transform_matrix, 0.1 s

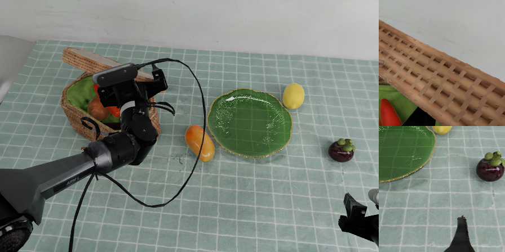R 218 -309 194, 82 2 -57, 2 -100 1, 56. L 465 186 236, 94 27 -20, 31 -93 18, 99. Camera -14 3 739, 56 6 -82, 10 -99 0
right matrix: 0.572 0.024 0.820 0.218 0.018 -1.000 0.017 -0.309 0.820 0.005 -0.572 0.194; gripper: 0.056
left matrix: 0.133 0.308 0.942 0.465 0.234 -0.933 0.272 0.186 0.963 0.185 -0.196 0.236; gripper: 0.099

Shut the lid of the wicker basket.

right gripper: 0.057
left matrix: 0.136 0.275 0.952 0.434 0.378 -0.903 0.206 0.193 0.916 0.331 -0.226 0.212
